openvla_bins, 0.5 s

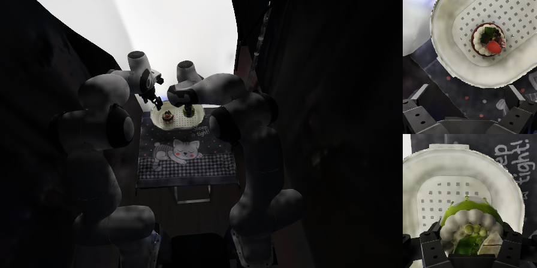R -73 -131 1264, -1 54 84, 9 84 -54, 54. L -262 -154 1204, 3 54 84, 82 47 -32, 85. Camera 1105, -2 -54 -84

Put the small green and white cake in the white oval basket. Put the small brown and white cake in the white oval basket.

122 137 161 128 128 128 41 99 125 94 128 128 128 254
